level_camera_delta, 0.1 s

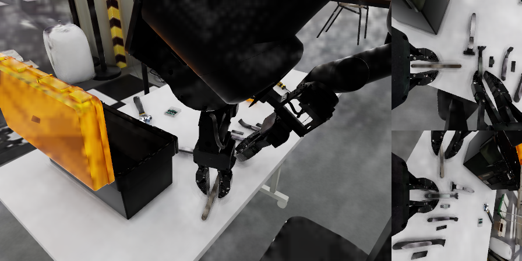R 122 525 647, -61 77 21, 33 0 94, 24. L 42 526 508, 3 99 10, 95 1 -32, 27. Camera 544, 0 57 82, 100 0 0

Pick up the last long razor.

R501500500500500499501 L500500500500500500501
